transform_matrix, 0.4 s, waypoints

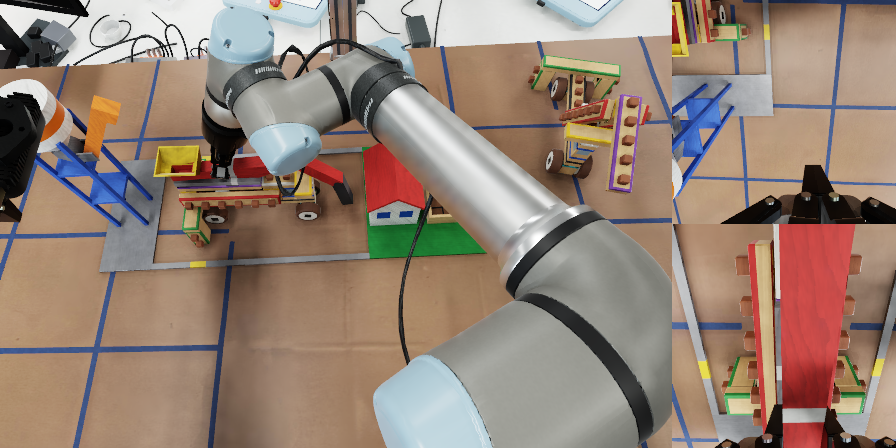R 606 227 166, 0 38 -93, -100 -3 -1, 24. L 404 377 404, 0 20 -98, -100 -2 0, 0. Camera 192 -19 828, 41 5 -91, 0 -100 -5
right matrix: 0.028 -1.000 -0.005 0.606 -0.926 -0.028 0.377 0.227 -0.377 -0.006 -0.926 0.166; gripper: 0.024
left matrix: 0.024 -1.000 -0.004 0.404 -0.979 -0.024 0.204 0.377 -0.204 -0.001 -0.979 0.404; gripper: 0.000

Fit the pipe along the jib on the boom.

right matrix: 0.027 -1.000 -0.010 0.605 -0.927 -0.029 0.375 0.228 -0.375 -0.001 -0.927 0.157; gripper: 0.000
left matrix: 0.024 -1.000 -0.002 0.404 -0.979 -0.024 0.204 0.377 -0.204 -0.003 -0.979 0.404
